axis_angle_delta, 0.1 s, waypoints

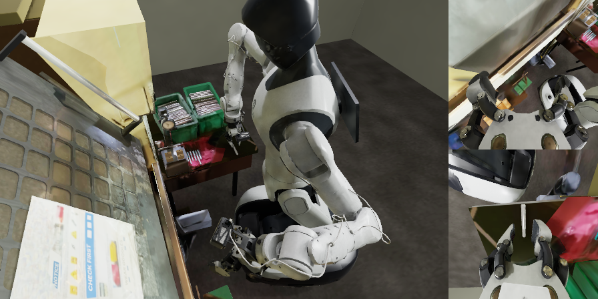R 182 -232 38, -10 32 -94, 95 31 0, 35. L 250 453 332, 74 -30 -60, -36 -93 2, 120. Camera 236 759 1080, 0 -68 -74, -100 0 0

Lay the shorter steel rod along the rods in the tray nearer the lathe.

right position: -0.1 0.2 -0.9; rotation: -0.25 0.69 0.68 0.1; gripper: 3.6
